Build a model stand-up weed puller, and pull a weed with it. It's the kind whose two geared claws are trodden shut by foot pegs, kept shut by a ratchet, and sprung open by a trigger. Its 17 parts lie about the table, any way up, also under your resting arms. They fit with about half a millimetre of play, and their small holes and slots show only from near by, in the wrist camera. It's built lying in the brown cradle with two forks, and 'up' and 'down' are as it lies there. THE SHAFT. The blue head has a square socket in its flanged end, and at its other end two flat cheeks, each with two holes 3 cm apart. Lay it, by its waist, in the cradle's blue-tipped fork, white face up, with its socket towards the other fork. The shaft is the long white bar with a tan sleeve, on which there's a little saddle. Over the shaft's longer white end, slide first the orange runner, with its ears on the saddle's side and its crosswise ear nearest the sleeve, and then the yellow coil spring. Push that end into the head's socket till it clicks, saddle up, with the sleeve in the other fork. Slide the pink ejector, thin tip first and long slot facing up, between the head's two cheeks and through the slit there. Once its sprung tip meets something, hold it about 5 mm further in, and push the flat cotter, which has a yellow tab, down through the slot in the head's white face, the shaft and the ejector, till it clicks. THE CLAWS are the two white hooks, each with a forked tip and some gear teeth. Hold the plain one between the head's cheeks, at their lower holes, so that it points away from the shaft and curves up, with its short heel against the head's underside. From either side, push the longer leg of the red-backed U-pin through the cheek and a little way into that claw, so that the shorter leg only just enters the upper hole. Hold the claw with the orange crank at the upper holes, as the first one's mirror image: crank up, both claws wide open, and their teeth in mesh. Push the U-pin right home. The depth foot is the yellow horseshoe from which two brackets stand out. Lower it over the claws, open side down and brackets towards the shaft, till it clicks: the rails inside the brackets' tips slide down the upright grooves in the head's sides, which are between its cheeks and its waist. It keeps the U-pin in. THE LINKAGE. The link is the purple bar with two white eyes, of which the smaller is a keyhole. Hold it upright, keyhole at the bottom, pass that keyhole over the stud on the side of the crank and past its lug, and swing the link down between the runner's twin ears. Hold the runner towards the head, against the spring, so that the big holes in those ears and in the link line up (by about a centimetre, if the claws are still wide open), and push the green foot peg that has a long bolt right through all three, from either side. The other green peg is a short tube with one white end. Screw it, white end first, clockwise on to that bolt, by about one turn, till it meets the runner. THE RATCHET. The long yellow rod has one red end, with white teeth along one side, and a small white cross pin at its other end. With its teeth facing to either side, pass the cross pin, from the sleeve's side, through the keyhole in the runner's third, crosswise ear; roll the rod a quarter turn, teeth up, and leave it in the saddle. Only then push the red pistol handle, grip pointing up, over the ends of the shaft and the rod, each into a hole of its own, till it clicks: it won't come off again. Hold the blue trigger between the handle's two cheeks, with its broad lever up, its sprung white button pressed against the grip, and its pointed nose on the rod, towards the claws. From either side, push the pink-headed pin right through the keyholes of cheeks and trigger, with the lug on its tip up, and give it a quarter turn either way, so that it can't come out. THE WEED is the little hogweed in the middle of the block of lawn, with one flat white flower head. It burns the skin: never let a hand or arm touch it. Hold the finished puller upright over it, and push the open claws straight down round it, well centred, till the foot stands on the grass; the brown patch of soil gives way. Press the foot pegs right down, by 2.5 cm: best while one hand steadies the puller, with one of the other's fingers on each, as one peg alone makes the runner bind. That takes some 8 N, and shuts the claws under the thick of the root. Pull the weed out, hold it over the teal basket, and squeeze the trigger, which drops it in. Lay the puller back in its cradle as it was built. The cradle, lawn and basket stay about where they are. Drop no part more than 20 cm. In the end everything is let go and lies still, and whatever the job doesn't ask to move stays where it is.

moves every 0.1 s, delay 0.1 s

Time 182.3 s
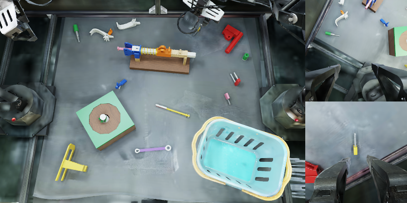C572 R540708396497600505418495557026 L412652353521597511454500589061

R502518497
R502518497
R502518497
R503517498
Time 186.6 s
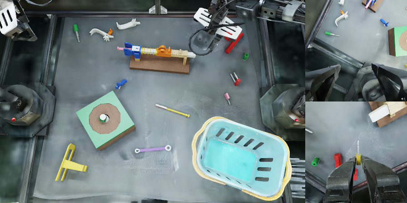C572 R546690364499600503416498555006 L412652353521597511454500589061

R499497465
R498497458500497501495
R497498468500497501495
R500499469
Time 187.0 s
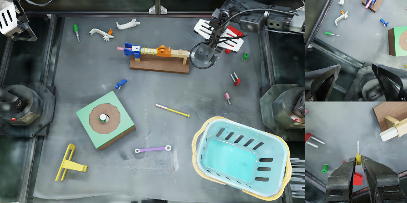C572 R546690352499600503415498553006 L412652353521597511454500589061

R504500465500498500495
R504500458500497500495
R502500469500497500495
R505502470
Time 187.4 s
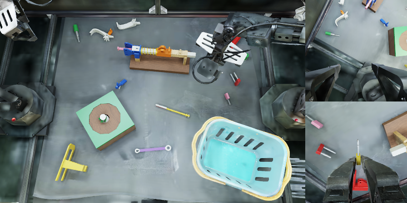C572 R548690341499600503414498551006 L412652353521597511454500589061

R508504468500498500495
R509506460500496500495
R505504471500496500495
R495515481
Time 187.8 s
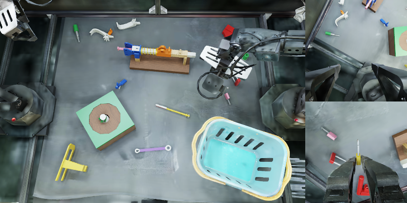C572 R551691330499600503413498549006 L412652353521597511454500589061

R486527488
R484533488
R481533492
R480530498
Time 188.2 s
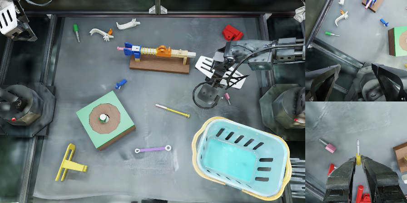C572 R547699327498600503413497549006 L412652353521597511454500589061

R480526501
R481520502
R486517501
R490515500
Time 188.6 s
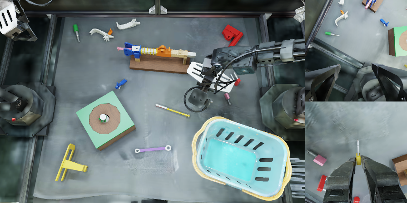C572 R542708327499600502413498549006 L412652353521597511454500589061

R492512499
R494511499
R495508498
R496508498
